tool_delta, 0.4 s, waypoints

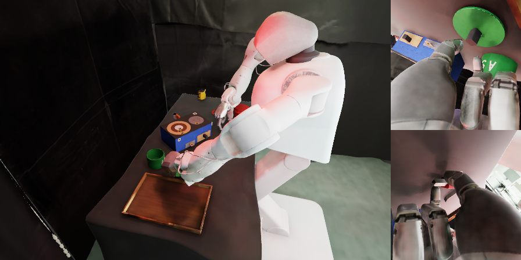R 184 769 1097, 19 86 -47, 96 -7 26, 20, tips -42 -80 196, -41 -108 196, -24 -78 95, -3 -79 90, 15 -86 80. L -83 732 754, 7 86 50, -98 -3 19, 30, tips -47 76 196, -46 114 195, -26 77 97, -6 78 92, 12 85 81. Camera 784, 0 58 82, 100 0 0

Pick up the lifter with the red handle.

R501500504500500500480t504493496i503509496 L500500500500500500502t500501500i500499500
